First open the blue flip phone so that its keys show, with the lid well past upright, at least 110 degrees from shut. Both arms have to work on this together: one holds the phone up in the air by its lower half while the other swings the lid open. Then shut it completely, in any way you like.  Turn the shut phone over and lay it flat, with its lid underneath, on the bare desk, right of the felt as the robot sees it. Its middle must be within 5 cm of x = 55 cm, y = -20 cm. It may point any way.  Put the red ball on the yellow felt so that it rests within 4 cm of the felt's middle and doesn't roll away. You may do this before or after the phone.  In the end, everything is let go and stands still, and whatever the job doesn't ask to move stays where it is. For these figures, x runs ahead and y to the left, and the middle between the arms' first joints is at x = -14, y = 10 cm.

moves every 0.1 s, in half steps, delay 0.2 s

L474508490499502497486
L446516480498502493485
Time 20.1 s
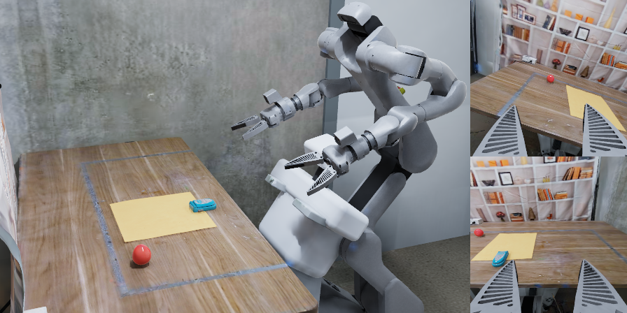C520 R500658768413537468466501594119e658605803 L545655643413536466455469584119e689608715

L430514476496504492493e462610418
L426506475496504494500e456604405
L423508478496506494500
L425512477496504494500
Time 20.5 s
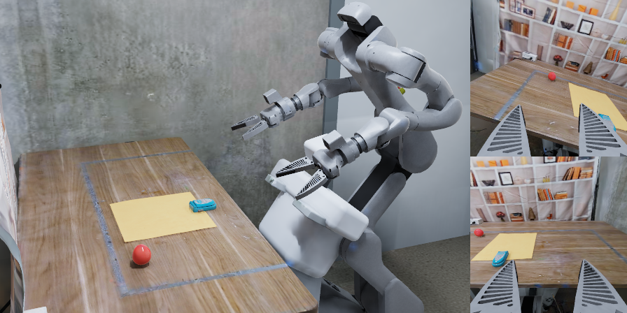C520 R500658768413537468466501594119e658605803 L532660639415541467454473585104e680625704

L428510476496504494500
L428512476496504494500e419568430
L429512472496504494500e419558432
L429512474496504494500
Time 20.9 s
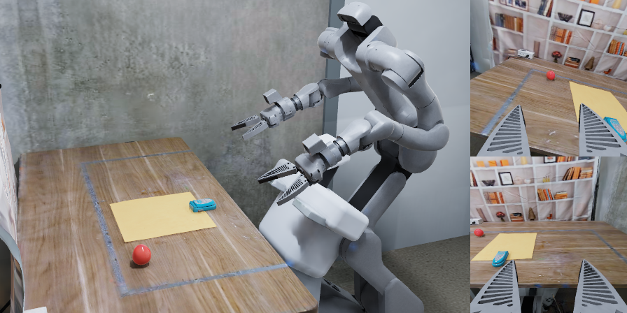C520 R500658768413537468466501594119e658605803 L520663635416544468455477586104e668639692

L427512473496504494500
L429512474496504492500
L429514472496502492500
L429512472496502494500
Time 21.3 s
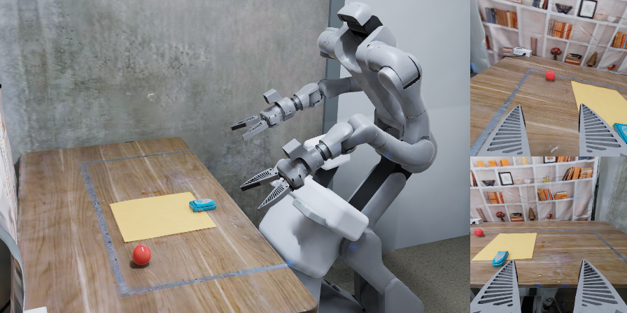C520 R500658768413537468466501594119e658605803 L507667630418548470456481588104e651648681

L431514473496502492500
L432514471495502492500
L429512472495504492500e428498440
L432514471496504492500e433494439
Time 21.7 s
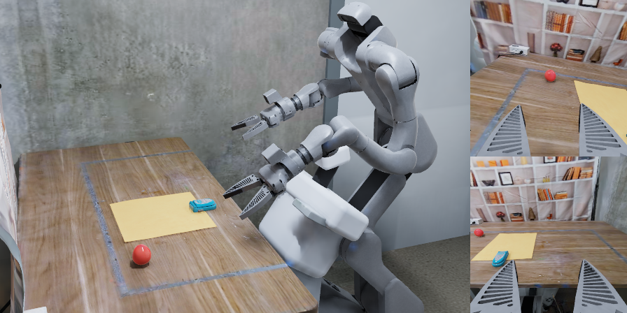C520 R500658768413537468466501594119e658605803 L493670625420551470457485589104e635651672

L433514469496504492500
L431514473496502492500
L431512473496502492500
L432512471496502492500
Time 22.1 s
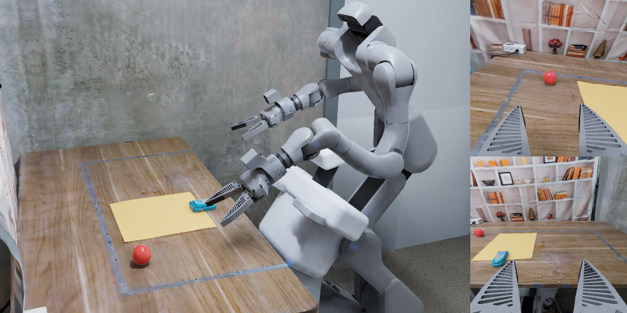C520 R500658768413537468466501594119e658605803 L480674620422555471459489590104e621650662

L433514469496502492500
L432512471496504494500e439470452
L431508468496504494500e441466451
L432510464494502493500
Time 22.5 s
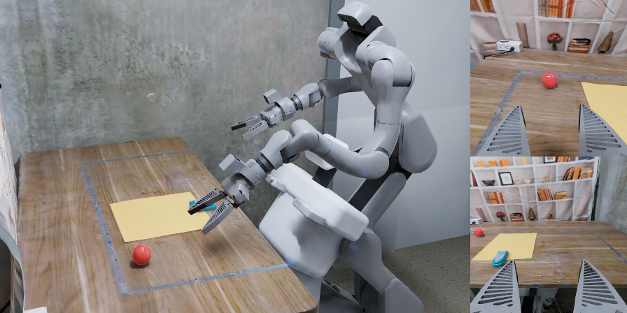C520 R500658768413537468466501594119e658605803 L465679615425560472461494592104e606645654

L435506469496502494500
L458500476
L465498479496500499500
L466504483497500497500
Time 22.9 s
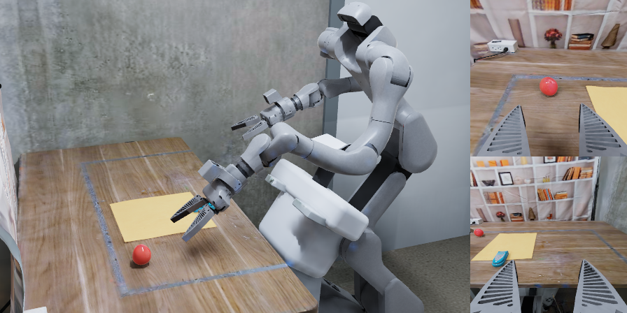C520 R500658768413537468466501594119e658605803 L455681611427562472462496592104e597640648

L467502486
L471498485498500499500
L477500487e482478480
L483500489499502497500e486480480
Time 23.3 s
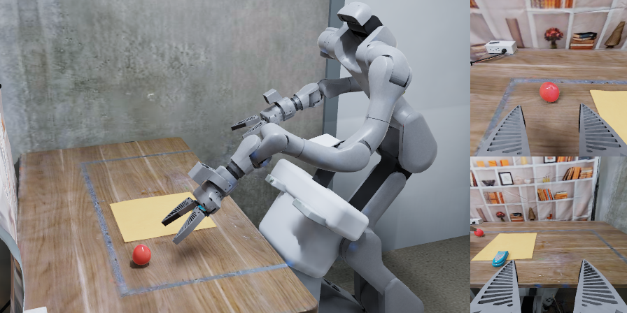C520 R500658768413537468466501594119e658605803 L450683609428563471462498592104e591636646

L488498485
L488498491
L489502494
L488500491
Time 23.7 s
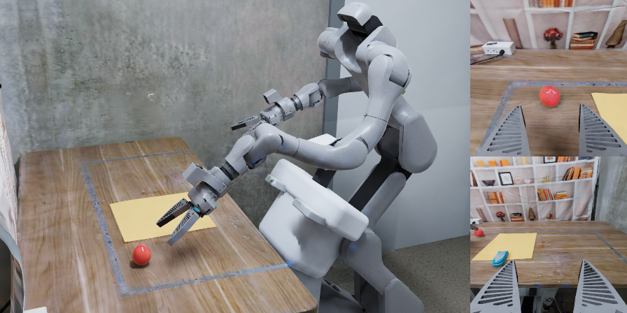C520 R500658768413537468466501594119e658605803 L447683608429564472463499593104e588633643

L488500491498500499500
L491498495
L495496496
L499496497
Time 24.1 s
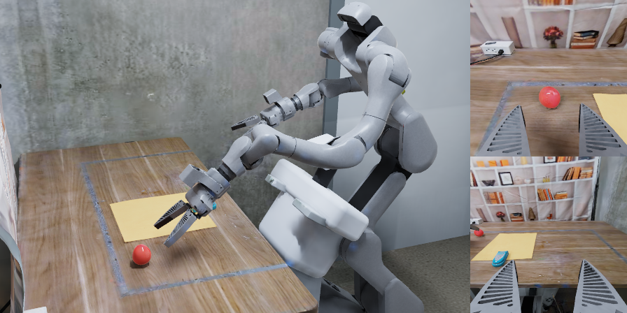C520 R500658768413537468466501594119e658605803 L445684607429564472463500593104e587632643

hold
hold
L478518490500500500487
L457536484500500500487
L454536481500500500493
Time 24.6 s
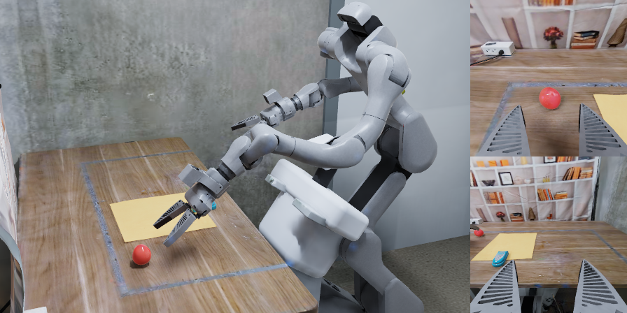C520 R500658768413537468466501594119e658605803 L444685607429564472463500593098e585630643

L471516487
L476512491
L473518492
L474516495
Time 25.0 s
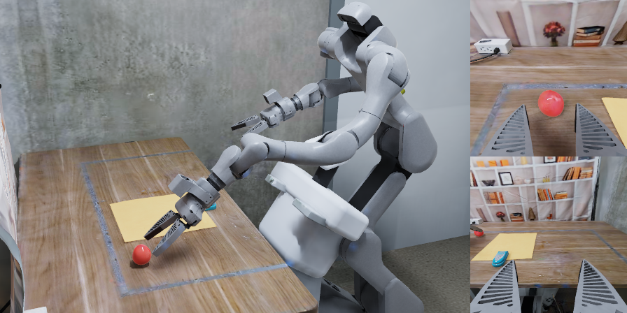C520 R500658768413537468466501594119e658605803 L437691604429564472463500593089e579626642

L479510494
L482508498
L484506496
L487504500
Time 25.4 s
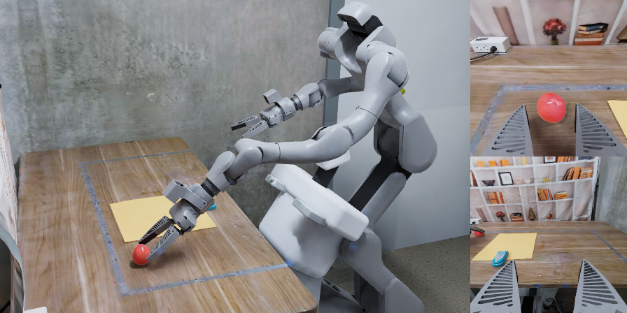C520 R500658768413537468466501594119e658605803 L433695602429565472463500593089e575622642

L488504498
L489506500
L489504500
L489504500
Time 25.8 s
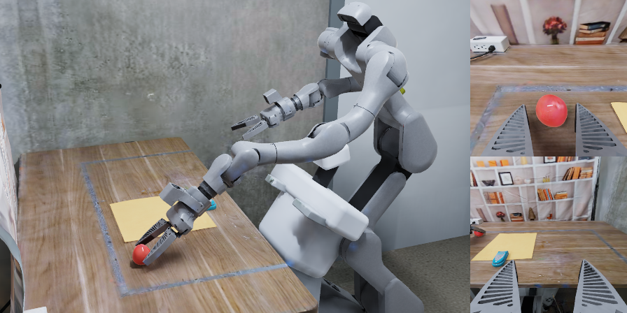C520 R500658768413537468466501594119e658605803 L431696601429564472463500593089e572619642

L493500502
L497498503
hold
hold
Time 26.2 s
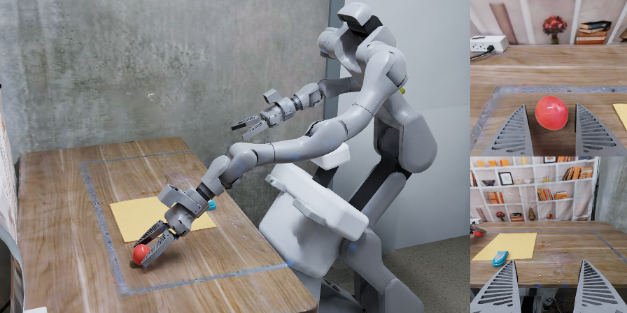C520 R500658768413537468466501594119e658605803 L430697601429564472463500593089e571618642

L499500502500500500495
L499500502500500500495
L500500500500500500492
L500500500500500500492
L500500500500500500492
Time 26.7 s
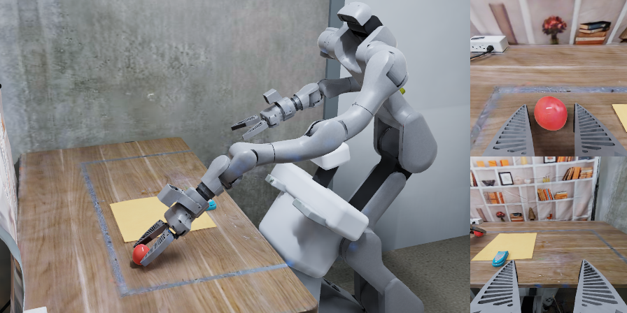C520 R500658768413537468466501594119e658605803 L430697601429564472463500593080e571618642

L500500500500500500492
L500500500500500500492
L500500500500500500492
L500500500500500500492
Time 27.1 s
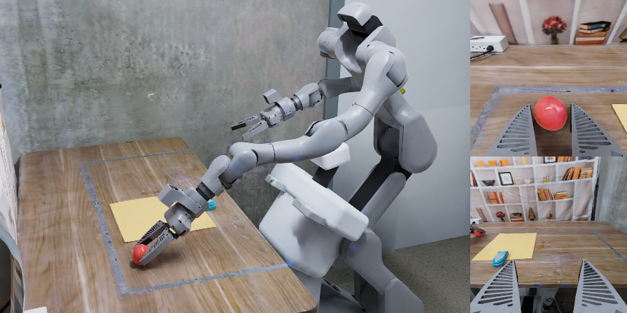C520 R500658768413537468466501594119e658605803 L430697601429564472463500593067e571618642

L500500500500500500492
L500500500500500500492
L500500500500500500492
L500500500500500500495
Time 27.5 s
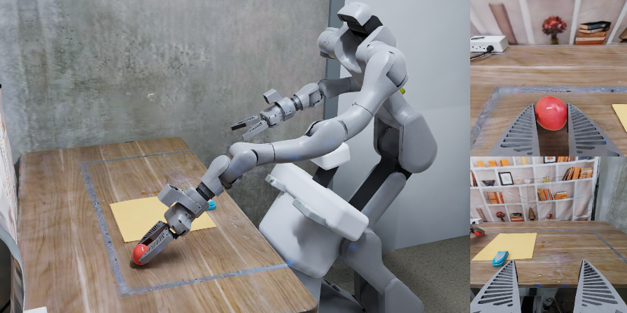C520 R500658768413537468466501594119e658605803 L430697601429564472463500593058e571618642

L500500500500500500495
L501456515500502500506
L502414530
L503432550500504500500
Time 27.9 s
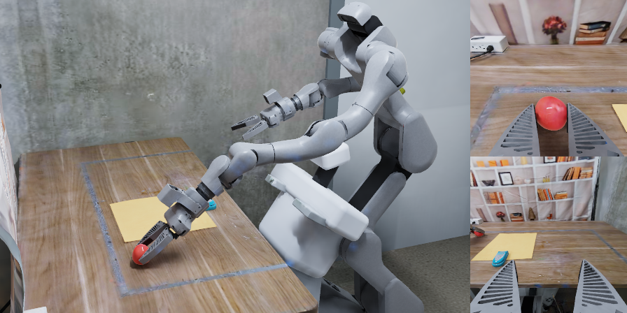C520 R500658768413537468466501594119e658605803 L430693603429564472464500593058e572619642

L506472566500506500500
L507490579503506499500
L506498553
L503502555501506498500
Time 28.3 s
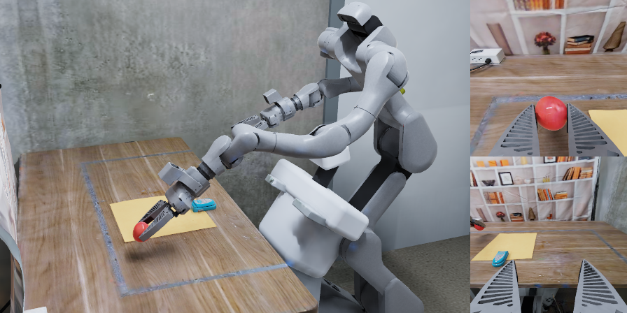C520 R500658768413537468466501594119e658605803 L430682613428564474466501594058e574623644

L504504565501506498500
L504506581501506498500
L505508557
L505508557502506501500
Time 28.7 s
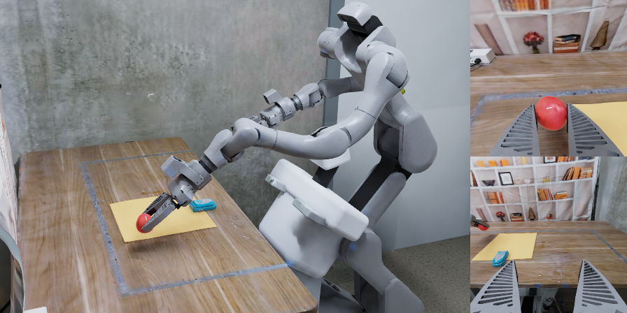C520 R500658768413537468466501594119e658605803 L431682625427564476469501595058e575627648

L506506566502506501500
L505508579501508498500
L505506557
L503504555503504499500
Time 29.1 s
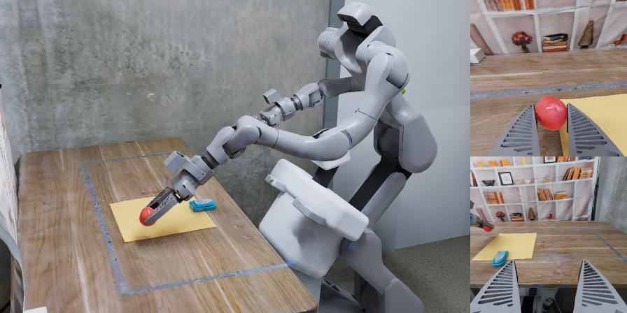C520 R500658768413537468466501594119e658605803 L431682637426564479473501596058e576630653

L504504565502506501500
L504506581500508500500
L506506553
L507504551501504498500
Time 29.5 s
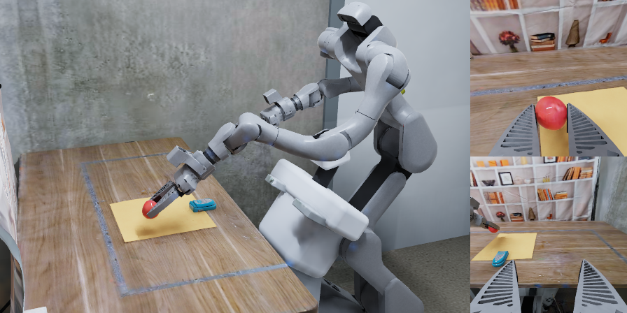C520 R500658768413537468466501594119e658605803 L431682649425563482477500597058e576633657

L505504562501504498500
L505506579501506498500
L504504553
L505510551500504500500
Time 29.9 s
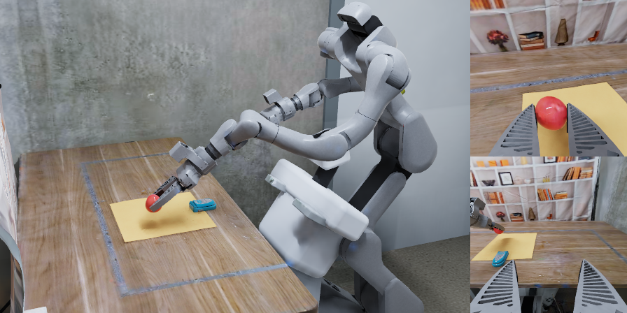C520 R500658768413537468466501594119e658605803 L432683661425564484480500598058e576635662

L505516562500506500500
L503518572500506500500
L500510545500504500500
L500524528
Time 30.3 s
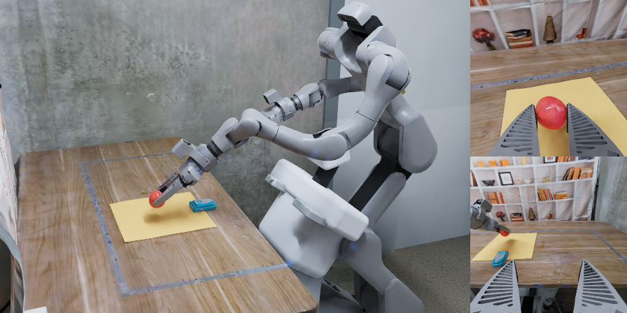C520 R500658768413537468466501594119e658605803 L432685673424564487484501599058e577636666

L501536515
L503538516
L502530511e503500492
L500524511e502498490
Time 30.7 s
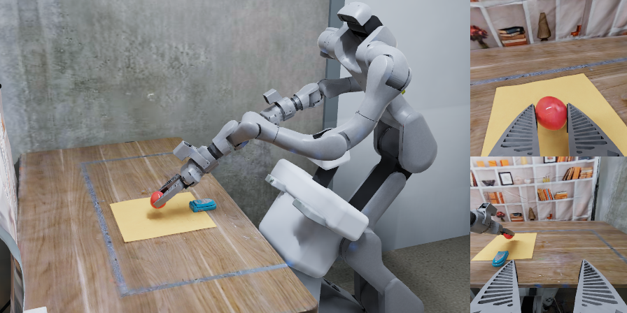C520 R500658768413537468466501594119e658605803 L433690678424564488485500599058e577637668

L501520498
L500514500
L501514503
L501516503500502500500
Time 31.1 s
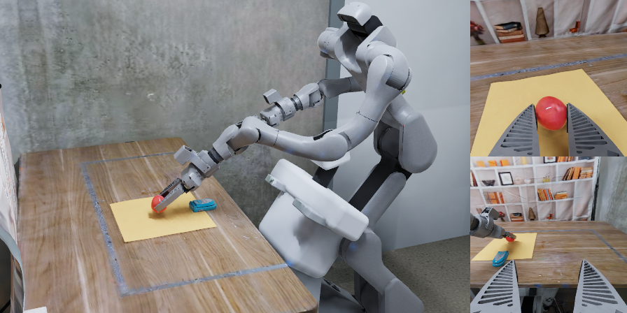C520 R500658768413537468466501594119e658605803 L432693679424564488485500599058e577637667

L501516503
L502516501
L502512501
L502508501
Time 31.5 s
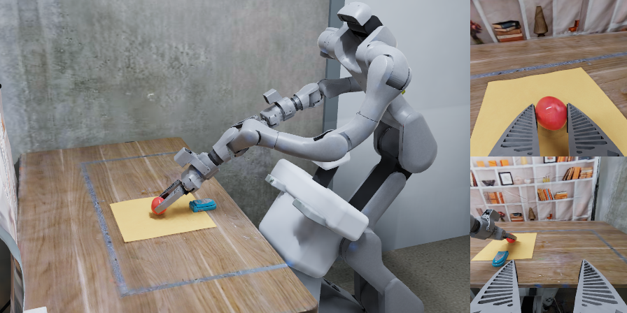C520 R500658768413537468466501594119e658605803 L432695680424564489485500599058e578637667

L503506499
L503504499
hold
hold
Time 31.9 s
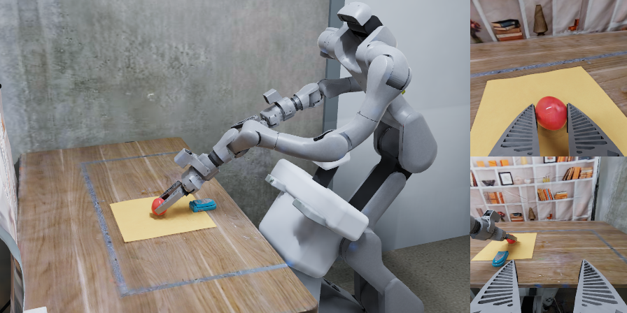C520 R500658768413537468466501594119e658605803 L433696680424564489485500599058e578637667

hold
L500502500500500500525
L500500500500500500525
L500502500501500498516
hold
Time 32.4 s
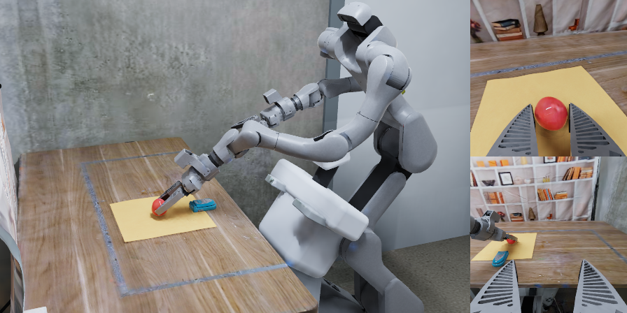C520 R500658768413537468466501594119e658605803 L433696680424564489485500599079e578637667

hold
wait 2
L537472509
L575444515500498500500
L588458522499496502500
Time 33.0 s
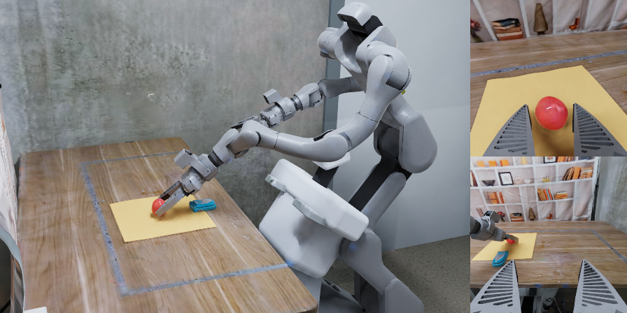C520 R500658768413537468466501594119e658605803 L435694680424564489486500599081e580639668

L581484523499494502500
L575494528502492501500
L551496519
L549504522499494502500
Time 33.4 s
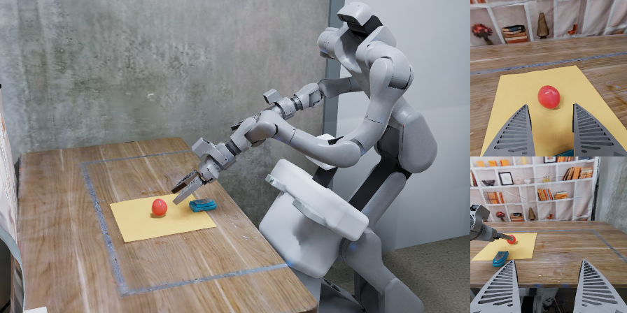C520 R500658768413537468466501594119e658605803 L450687684424563485481500598081e591646673

L561506525497490503500
L571508533499488502500
L548506520501490503500e542512520
L546506521501490503500e542510518
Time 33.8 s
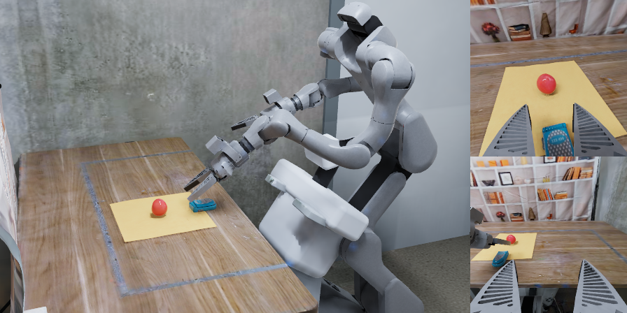C520 R500658768413537468466501594119e658605803 L461687689424562480476501597081e601650679

L558506521499488504500
L566508529499488502500
L548506520501492503500
L539504515501492503500
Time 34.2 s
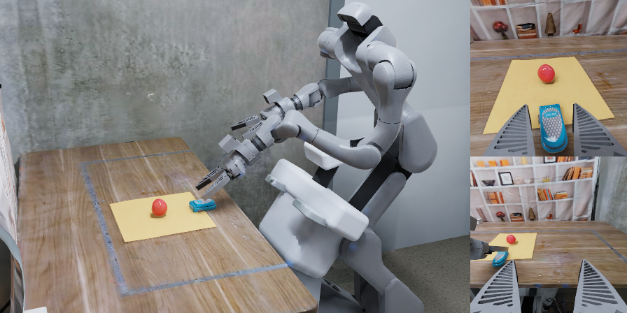C520 R500658768413537468466501594119e658605803 L472688694425561475469501595081e610652685

L538502512499492502500e542502537
L536504513499492502500e539500538
L528504517501494503500
L522502510
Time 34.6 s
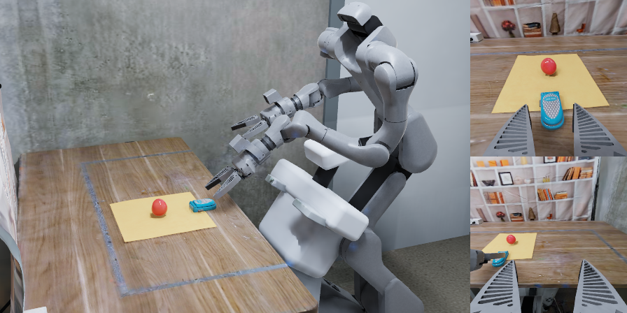C520 R500658768413537468466501594119e658605803 L480689698425560471465501594081e618652690

L519500505
L516498502500496500500e520498522
L513498500e519496524
L512500509502496501500
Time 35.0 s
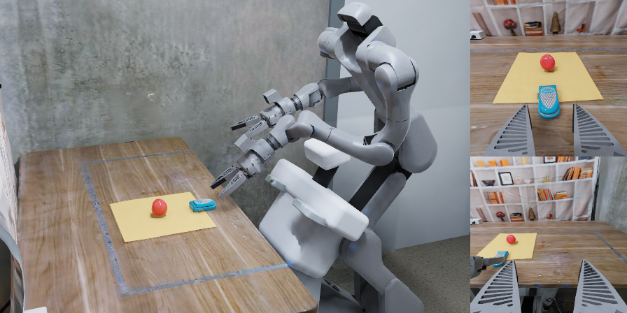C520 R500658768413537468466501594119e658605803 L483690698425559470463501593081e622652693

L511498504
L511498504
L508498501
L503496497
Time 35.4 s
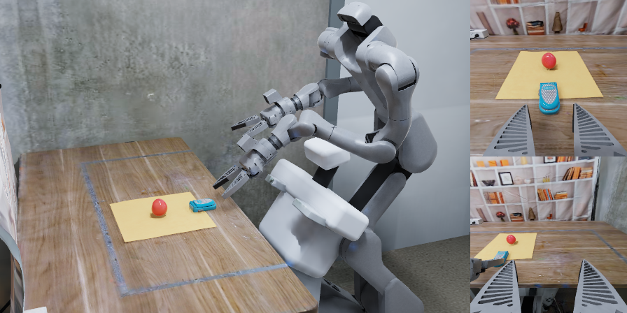C520 R500658768413537468466501594119e658605803 L485690701426560469462500592081e624652696

L502496494
L501496496
L501496496
L500496496
L500498496
hold
